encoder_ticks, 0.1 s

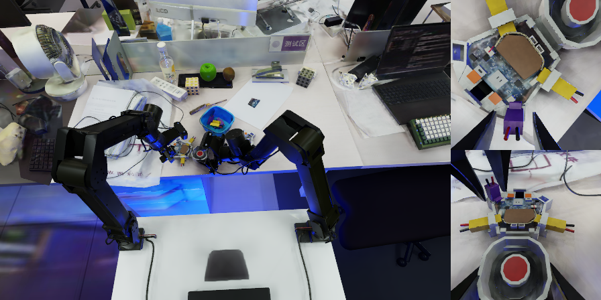R joints 41 122 49 45 -26 -15, 308 81 15, 27 86 -44, 95 -31 0, 62. L joints -12 97 59 -41 9 46, 306 204 36, 10 -19 -98, -86 -51 1, 34. Camera -171 -9 830, 52 0 -85, -4 -100 -2
2516,3438,2608,2559,1748,1876,62,1908,3152,2719,1577,2147,2574,34

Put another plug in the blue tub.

2516,3439,2603,2547,1755,1875,21,1908,3152,2719,1577,2148,2576,0
